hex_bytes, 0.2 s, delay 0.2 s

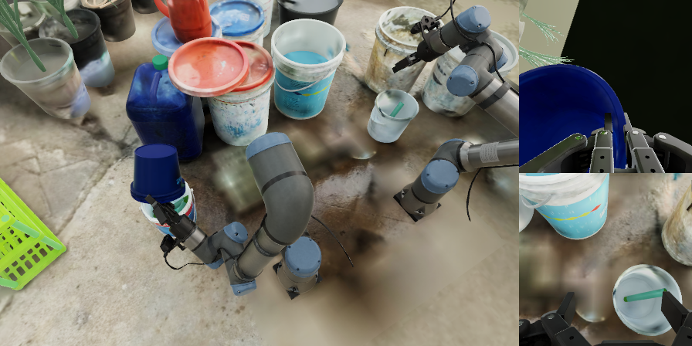R 529 814 964, -26 88 40, 86 1 51, 87. L -351 918 471, -66 -59 47, 9 -68 -73, 11. Camera 1249, 0 85 52, 100 0 0

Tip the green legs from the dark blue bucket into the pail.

80080080080080080001778B83D83B8C079F8EDFF8
